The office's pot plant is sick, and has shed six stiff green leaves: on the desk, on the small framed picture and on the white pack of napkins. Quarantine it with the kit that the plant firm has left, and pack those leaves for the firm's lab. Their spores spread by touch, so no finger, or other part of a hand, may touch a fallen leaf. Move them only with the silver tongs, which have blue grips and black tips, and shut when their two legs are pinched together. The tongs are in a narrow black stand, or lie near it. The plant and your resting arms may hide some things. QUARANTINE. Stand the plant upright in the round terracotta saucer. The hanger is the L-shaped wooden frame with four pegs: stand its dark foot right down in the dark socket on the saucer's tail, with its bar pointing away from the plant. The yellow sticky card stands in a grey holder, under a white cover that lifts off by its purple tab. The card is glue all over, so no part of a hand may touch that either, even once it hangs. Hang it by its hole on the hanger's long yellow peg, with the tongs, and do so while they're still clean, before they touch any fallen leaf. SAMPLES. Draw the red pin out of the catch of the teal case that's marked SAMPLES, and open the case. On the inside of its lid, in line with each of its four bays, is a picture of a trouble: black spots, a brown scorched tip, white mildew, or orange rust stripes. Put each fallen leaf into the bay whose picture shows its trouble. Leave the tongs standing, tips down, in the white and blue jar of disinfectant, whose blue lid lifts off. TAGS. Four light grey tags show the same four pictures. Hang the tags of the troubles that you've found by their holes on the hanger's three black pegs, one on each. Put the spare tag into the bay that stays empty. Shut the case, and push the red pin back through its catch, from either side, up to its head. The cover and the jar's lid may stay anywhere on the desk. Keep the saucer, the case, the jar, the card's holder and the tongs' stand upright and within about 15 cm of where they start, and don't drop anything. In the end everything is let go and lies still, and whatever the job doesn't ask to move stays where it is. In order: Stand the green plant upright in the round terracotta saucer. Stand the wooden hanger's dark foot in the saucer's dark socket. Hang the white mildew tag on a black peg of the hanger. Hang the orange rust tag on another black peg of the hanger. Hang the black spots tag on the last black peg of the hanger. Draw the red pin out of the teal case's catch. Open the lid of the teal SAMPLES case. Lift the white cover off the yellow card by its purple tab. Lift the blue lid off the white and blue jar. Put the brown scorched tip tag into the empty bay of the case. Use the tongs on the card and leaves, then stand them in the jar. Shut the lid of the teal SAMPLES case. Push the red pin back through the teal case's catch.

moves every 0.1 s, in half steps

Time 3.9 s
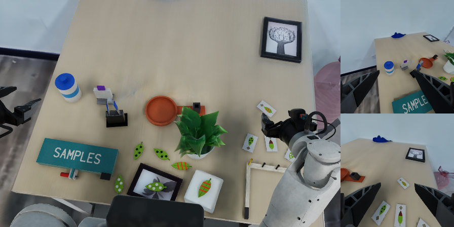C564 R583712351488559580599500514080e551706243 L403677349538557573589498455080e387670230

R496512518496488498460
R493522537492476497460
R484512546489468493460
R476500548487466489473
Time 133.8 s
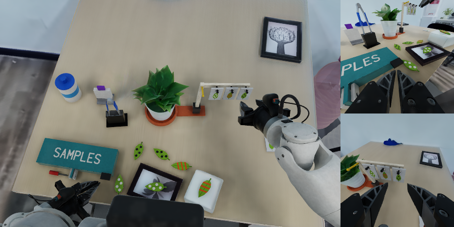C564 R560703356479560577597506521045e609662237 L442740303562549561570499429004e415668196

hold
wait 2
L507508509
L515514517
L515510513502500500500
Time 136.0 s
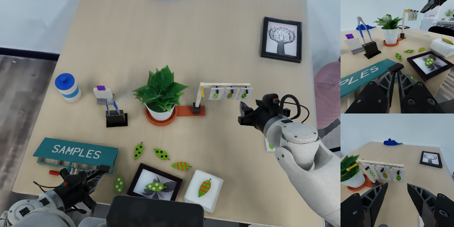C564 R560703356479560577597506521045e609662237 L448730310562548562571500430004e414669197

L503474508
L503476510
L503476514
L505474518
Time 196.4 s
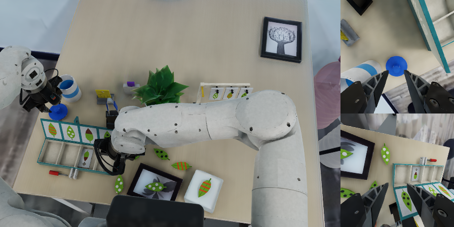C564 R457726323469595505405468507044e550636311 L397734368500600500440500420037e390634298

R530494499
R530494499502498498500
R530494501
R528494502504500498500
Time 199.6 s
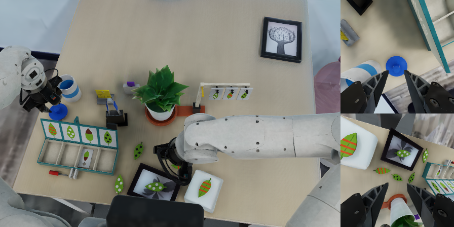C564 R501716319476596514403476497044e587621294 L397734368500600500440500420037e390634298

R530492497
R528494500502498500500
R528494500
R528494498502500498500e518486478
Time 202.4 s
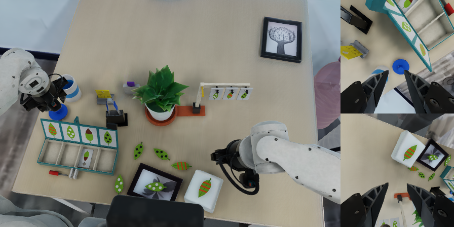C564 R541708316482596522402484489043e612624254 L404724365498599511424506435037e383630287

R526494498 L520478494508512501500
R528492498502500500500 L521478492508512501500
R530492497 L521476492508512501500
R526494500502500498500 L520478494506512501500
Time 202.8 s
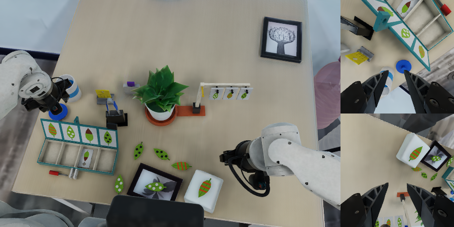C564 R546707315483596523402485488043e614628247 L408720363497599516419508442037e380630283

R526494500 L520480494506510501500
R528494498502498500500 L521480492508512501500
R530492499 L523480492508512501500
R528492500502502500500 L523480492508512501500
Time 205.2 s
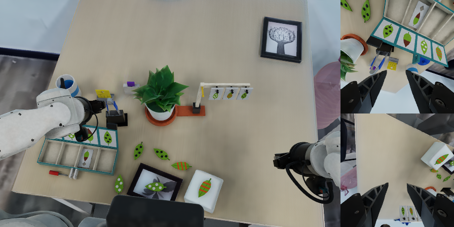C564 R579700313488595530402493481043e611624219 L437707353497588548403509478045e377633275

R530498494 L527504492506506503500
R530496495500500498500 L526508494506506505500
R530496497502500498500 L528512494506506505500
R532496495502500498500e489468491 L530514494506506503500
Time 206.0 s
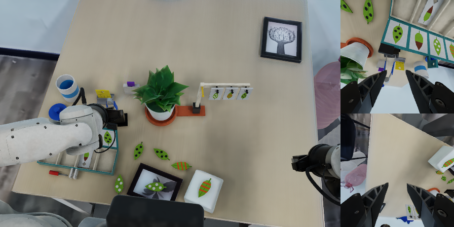C564 R590698312490594532402497479043e608616216 L446710353495582557401504486045e381633284

R524496498500500498500e490464503 L518518500504504504500
R522498498e488456505 L518516502504504504500
R523506486 L512514503504502504500
R519504490498500498500 L512514501502502504500
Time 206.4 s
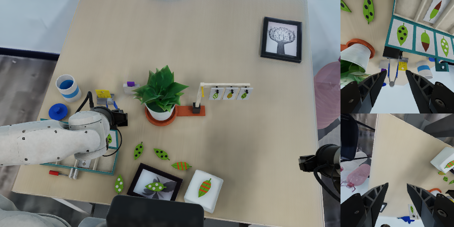C564 R594697312491594532402498479043e606611216 L450712354495580560401502488045e383635288

R516498499 L510512501502502504500
R512500497e489468507 L506510501
R512500497e487460509 L502510502
R515504489 L500508504
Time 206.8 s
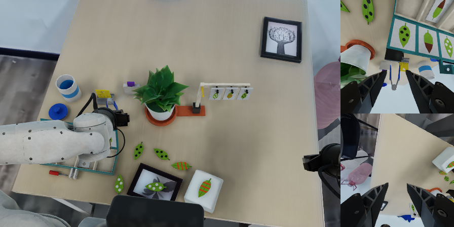C564 R596696312491594533402498478043e604606217 L451714354494579561401501489045e385635291

R513502493 L502508504502500500500
R510500499502500500500 L502508504
R510498499e489474507 L502508502
R510498497e489470509 L500506504500502502500
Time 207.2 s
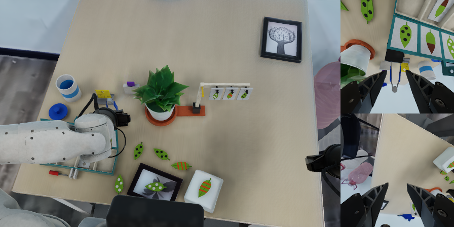C564 R598696312491594534403498478043e603603217 L451715355494579562401501489045e385635292

R513502493 L500506504
R510502495 L502508504
R510498497500500498500 L502508504
R510498499 L502508504
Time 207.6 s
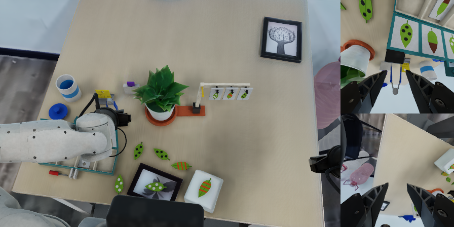C564 R600696311492594533402499478043e602601218 L452716355494578562401501490045e386636292

R510498499e493482507 L500508504502500502500
R510498499e491480509 L500508504
R511502493 L500508502
R506502496
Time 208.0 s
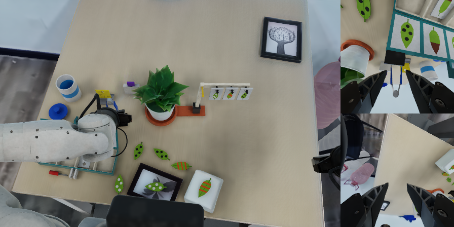C564 R602695311492594533402499478043e601599219 L452717356493578562401500490045e387636294

hold
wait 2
L501510506
L499520514
L499516510
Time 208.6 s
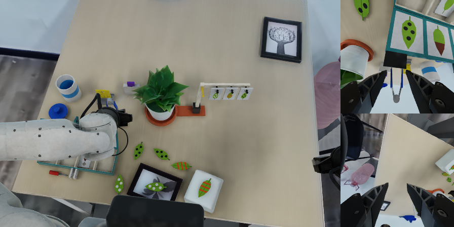C564 R602695311492594533402499478043e601599219 L452720358494578562401500490045e387637295

L497514508
L499514510502502500500
L497518512
L497520512
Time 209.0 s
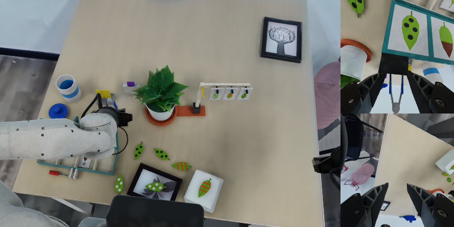C564 R602695311492594533402499478043e601599219 L452723360494577563400500491045e388638296

L499516512
L499512508
L499508506
L498506504
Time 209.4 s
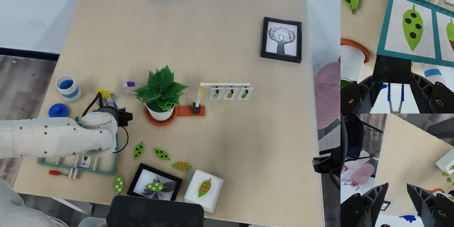C564 R602695311492594533402499478043e601599219 L451725362494577563400500491045e389638297

L500504504
hold
L500502500500500500477
L500500500500500500477
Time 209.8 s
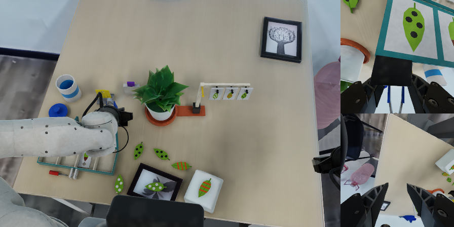C564 R602695311492594533402499478043e601599219 L451725362494577563400500491031e389638297

L500500500500500500487
hold
hold
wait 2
L500488500
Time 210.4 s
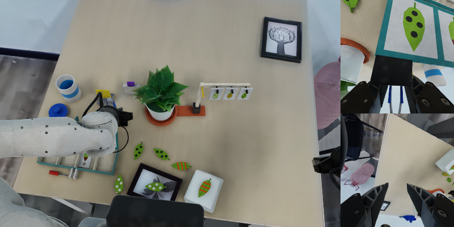C564 R602695311492594533402499478043e601599219 L451725362494577563400500491024e389638297

L500476500
L500474502
L500474504
L500470502
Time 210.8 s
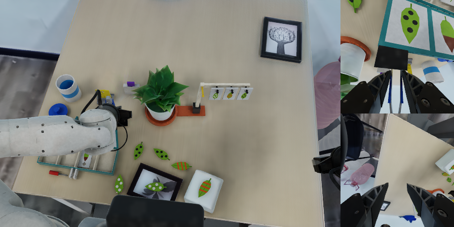C564 R602695311492594533402499478043e601599219 L451721362494578563400500490024e388637296

L502472504
L502472502
L502470502
L502472504
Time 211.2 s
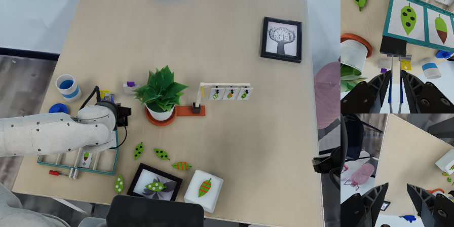C564 R602695311492594533402499478043e601599219 L451716362494578563400500490024e387635294

L502472504e493502489
L500470502e491502489
L502476500
L502474500
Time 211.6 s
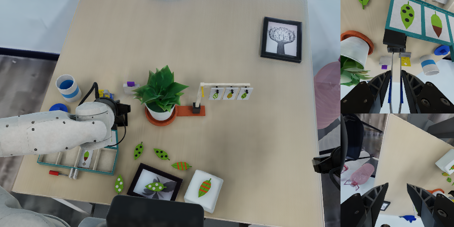C564 R602695311492594533402499478043e601599219 L451712362494578563400500490024e386635293

L500470502
L500474504
L502484504
L502492502
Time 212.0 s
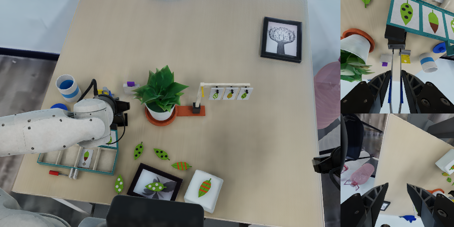C564 R602695311492594533402499478043e601599219 L451708362494578563400500490024e385634292

L502496500
L502496500
L500496502
L500496502
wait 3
L496496504496514500500
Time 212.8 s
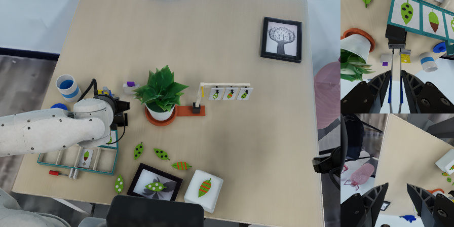C564 R602695311492594533402499478043e601599219 L452708362496578563400500493024e385634291

L495492508494528499500
L485488513496530498500
L485490513496532500500
L485490515496534500500
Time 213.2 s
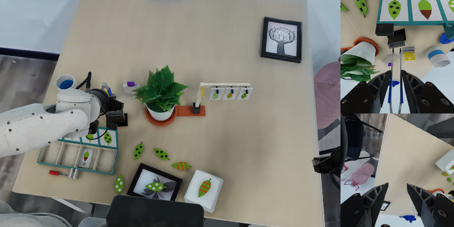C564 R602695311492594533402499478043e601599219 L451706364512580559402501519024e380633283

L483490515496534500500
L483492515498534500500
L483492517498536500500
L483494517498534500500
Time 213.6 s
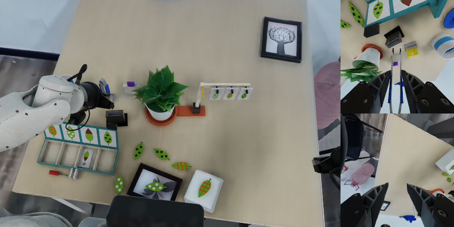C564 R602695311492594533402499478043e601599219 L449704367528581551411501546024e378633278

L484494521500534502500
L484494519500534502500
L484494519500534502500
L486498519500536502500
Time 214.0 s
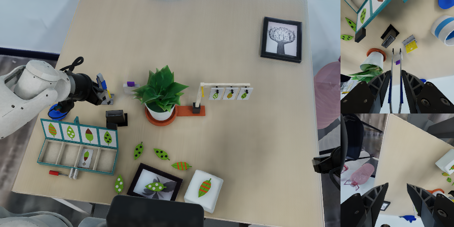C564 R602695311492594533402499478043e601599219 L447703370540581542427500568024e378633278

L486498521500536502500
L486498523500534504500e512502527
L486498523502536504500e515502533
L488502521500536502500
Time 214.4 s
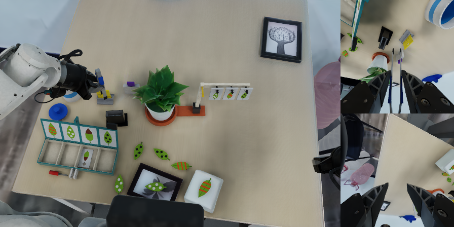C564 R602695311492594533402499478043e601599219 L445702373549582531449498586024e381632284

L484504521499534506500
L486502523499534506500
L486502523498530504500
L488502519500520504500
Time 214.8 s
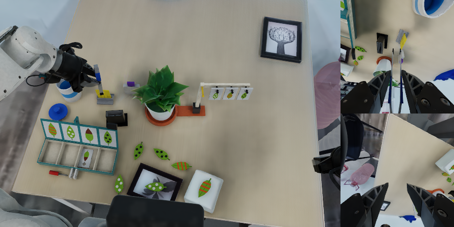C564 R602695311492594533402499478043e601599219 L443701377552584518471497596024e386630293

L489504515498518504500
L489506511496520502500
L487508513498520502500
L489508511498516502500
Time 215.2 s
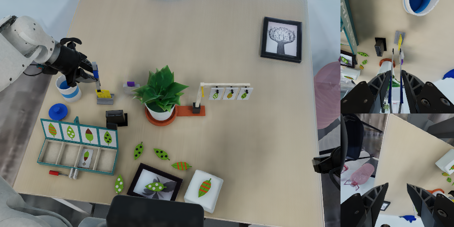C564 R602695311492594533402499478043e601599219 L441702380553584510485498599024e391629299

L493508509496514502500
L493506507496512502500
L491506507498512502500
L491506507498512502500
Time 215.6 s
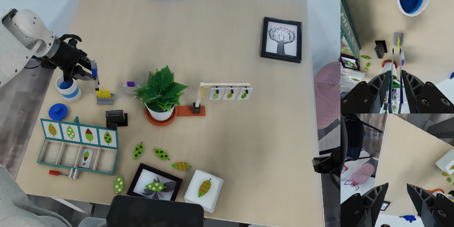C564 R602695311492594533402499478043e601599219 L440702381553585504495499600024e396630304

L493508507498510502500
L495508506498510502500
L494510504498506500500
L496512502
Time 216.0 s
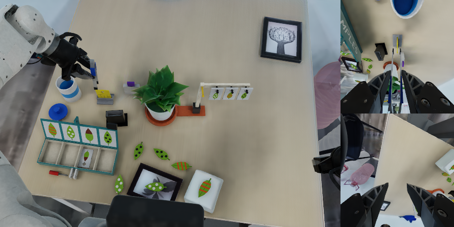C564 R602695311492594533402499478043e601599219 L439703382552585500500500600024e400631307

L498512500498502500500
L502510500
L502510500500504500500
L500512500
